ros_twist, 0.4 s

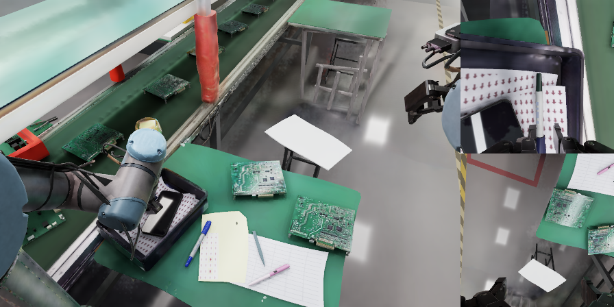R 374 -377 421, 47 -1 -88, 0 100 -1, 88. L 373 249 61, 17 31 -93, 44 83 36, 22. Camera -100 -66 756, 71 9 -70, 12 -99 0

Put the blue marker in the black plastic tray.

right_twist: {linear: {x: 0.000, y: 0.000, z: 0.000}, angular: {x: 0.00, y: 0.00, z: 0.00}}
right_gripper: {position: 0.088}
left_twist: {linear: {x: -0.032, y: -0.238, z: 0.017}, angular: {x: -0.38, y: 0.35, z: 0.32}}
left_gripper: {position: 0.028}
